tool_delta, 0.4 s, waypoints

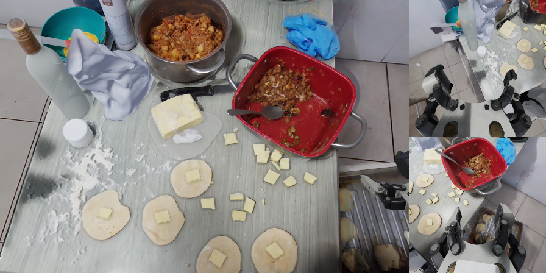R 340 646 211, -39 53 75, 88 -3 48, 78. L -410 555 215, 39 58 71, 86 3 -50, 120. Camera 815, 0 92 39, 100 0 0

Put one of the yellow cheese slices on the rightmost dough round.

R452462551530466471450
